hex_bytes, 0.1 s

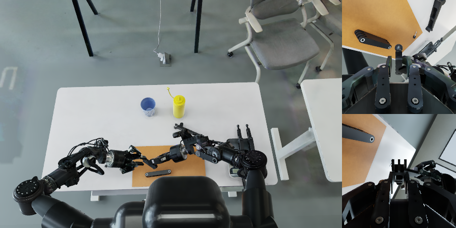R -97 1123 258, -87 47 -15, -37 -82 -43, 21. L -141 1119 262, 74 67 10, 42 -57 71, 30. Camera 1272, -1 91 41, 100 1 0

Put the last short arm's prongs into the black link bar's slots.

800800800800800800E647FD80282380480380AB10
